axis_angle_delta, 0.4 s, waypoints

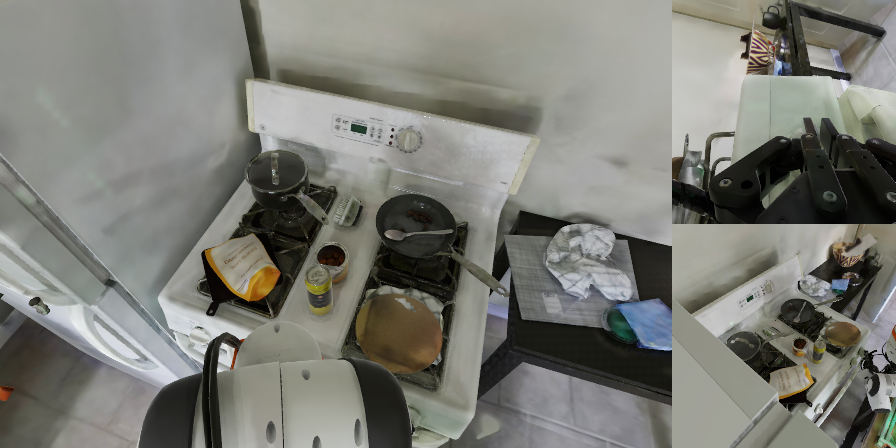R 324 -108 -53, 50 -85 -17, -25 5 -97, 12. Camera 152 -8 816, 59 18 -79, 29 -96 0

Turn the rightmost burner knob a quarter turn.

position: 0.6 0.2 -0.2; rotation: 0.13 -0.90 -0.42 1.4; gripper: 3.4
